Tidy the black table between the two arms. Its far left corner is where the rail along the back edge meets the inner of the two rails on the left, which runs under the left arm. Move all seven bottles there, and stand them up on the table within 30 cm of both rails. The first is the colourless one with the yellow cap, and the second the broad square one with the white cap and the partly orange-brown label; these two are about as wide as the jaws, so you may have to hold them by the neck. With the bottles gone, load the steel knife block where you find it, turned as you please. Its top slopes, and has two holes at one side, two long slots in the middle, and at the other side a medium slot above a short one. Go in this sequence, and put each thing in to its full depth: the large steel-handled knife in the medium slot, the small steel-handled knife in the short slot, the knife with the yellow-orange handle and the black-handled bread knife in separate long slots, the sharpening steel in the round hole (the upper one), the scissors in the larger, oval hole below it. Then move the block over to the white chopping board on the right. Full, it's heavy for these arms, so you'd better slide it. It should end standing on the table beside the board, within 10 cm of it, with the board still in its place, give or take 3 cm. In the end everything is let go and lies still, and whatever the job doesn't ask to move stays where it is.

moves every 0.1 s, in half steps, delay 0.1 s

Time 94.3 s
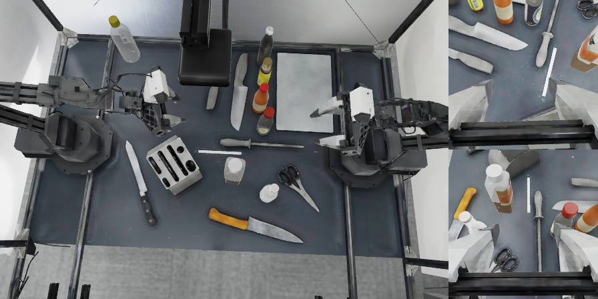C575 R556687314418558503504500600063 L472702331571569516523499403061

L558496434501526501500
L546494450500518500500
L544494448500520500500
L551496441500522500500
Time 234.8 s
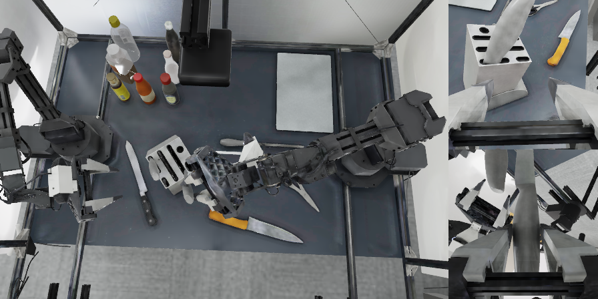C575 R480670271426567493550548428031 L436692279584550519521501402061

R471502460494498513490
R473502464494498513490
R479502467495498512490
R486502474496498507490
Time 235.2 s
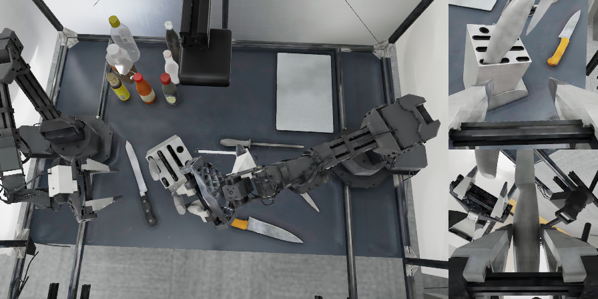C575 R475671266422561491547549426031 L436692279584550519521501402061

R489508482
R492512488
R494514492
R494520497
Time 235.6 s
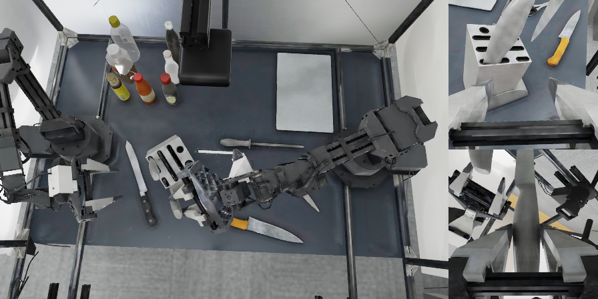C575 R474671264420560490546549426031 L436692279584550519521501402061

R494524500
R494520500
R496516499
R497512500
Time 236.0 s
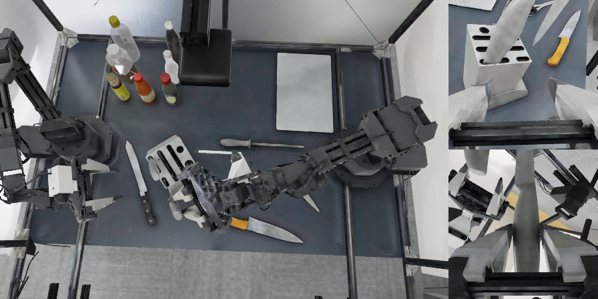C575 R473673263420559489546549426031 L436692279584550519521501402061

R497510500
R499510501
R497510500
R499510501
R499506501
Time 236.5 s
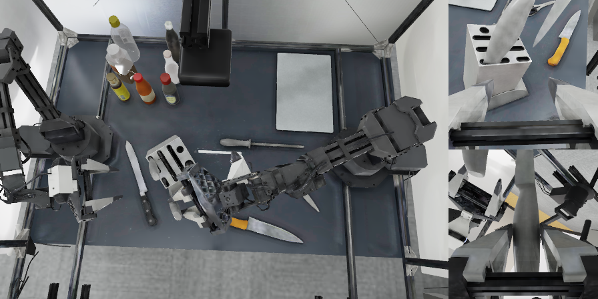C575 R473674263420559489546549426031 L436692279584550519521501402061

hold
hold
hold
hold
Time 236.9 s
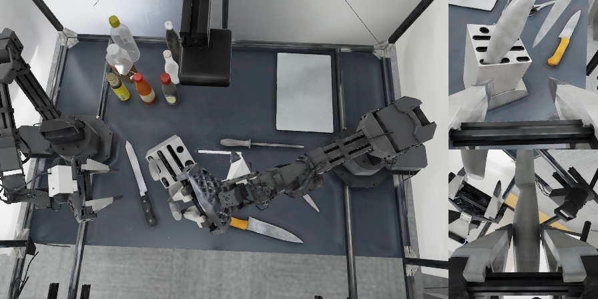C575 R473675263420559489547549426031 L436692279584550519521501402061

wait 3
R502502504497498503490
R503508508496496502490
R505502510
R503494508
R505492507
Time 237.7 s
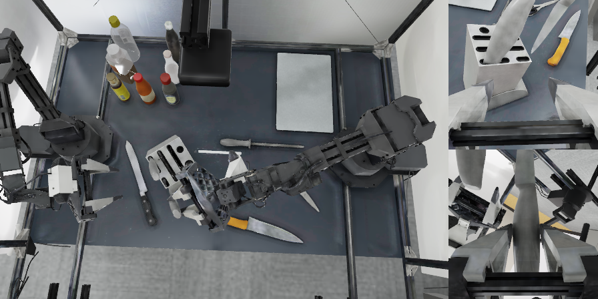C575 R472678264421560488547547426031 L436692279584550519521501402061

R503494506
R503496506
R502496507
R502498507
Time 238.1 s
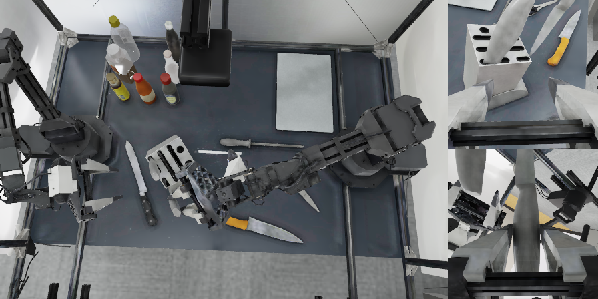C575 R472679265421560487547547426031 L436692279584550519521501402061

R503500508
R503502506
R503498506
R503498503
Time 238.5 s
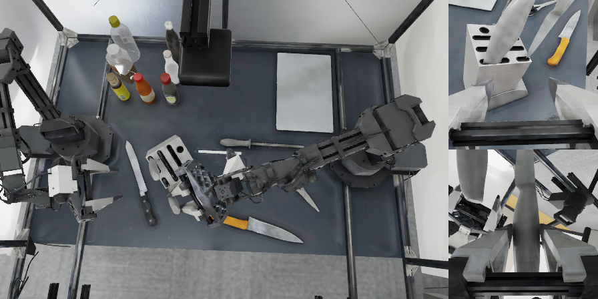C575 R471681266421559488547548426031 L436692279584550519521501402061

R503502506
R502504504
R503504503
R504500501
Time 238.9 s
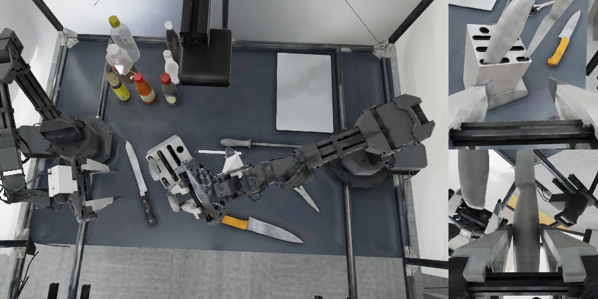C575 R471683268420559488547548426031 L436692279584550519521501402061

R504498498
R506496497
R506494497
R504494498
R504492498
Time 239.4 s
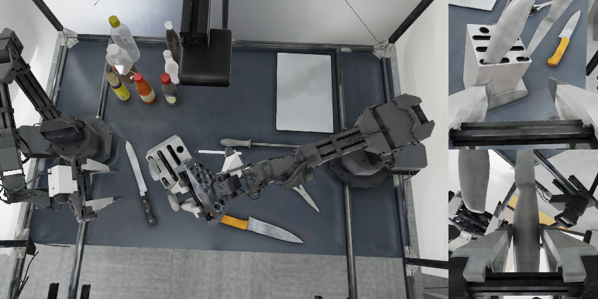C575 R470684268420559487547548426031 L436692279584550519521501402061

R504492498
R506494497
R503494497
hold
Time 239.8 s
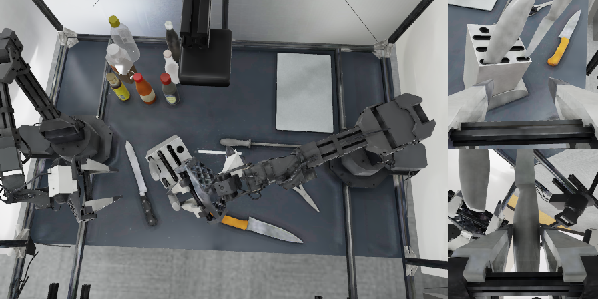C575 R471683268420559487547548426031 L436692279584550519521501402061

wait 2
R497510503
R493522507
R487542518
R482560529
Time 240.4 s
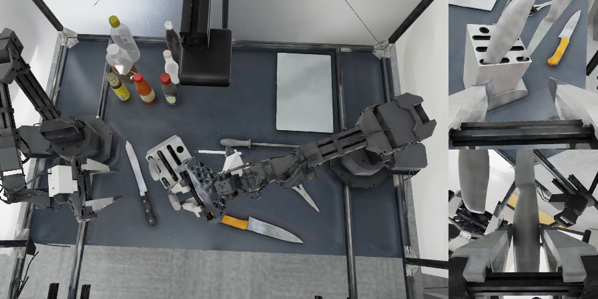C575 R471684268420559487547548426031 L436692279584550519521501402061

R479574532500504497490
R477576528
R480568525
R483558522
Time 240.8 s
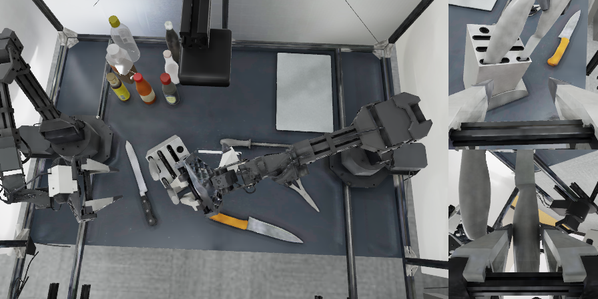C575 R468693273419558487547549426031 L436692279584550519521501402061

R485554519
R488548513
R491544513
R491542513
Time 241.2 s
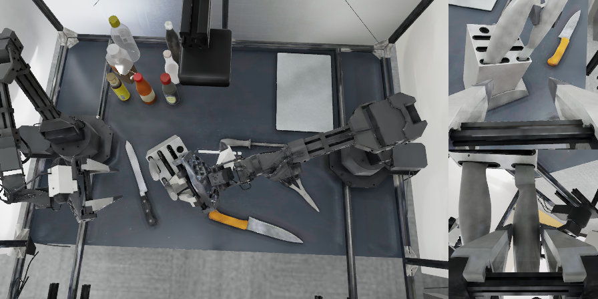C575 R466697275419558488546548426031 L436692279584550519521501402061

R491540513
R492536509
R491536510
R492538509
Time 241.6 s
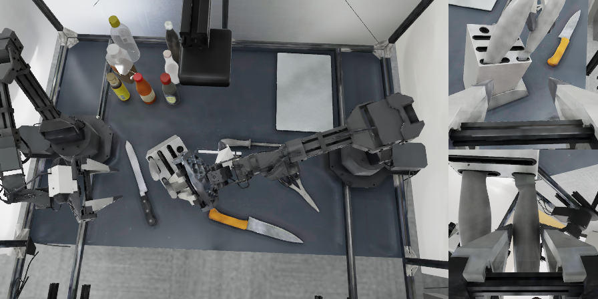C575 R466700277419558488546548426031 L436692279584550519521501402061

R492540512
R493534510
R493530507
R496526504
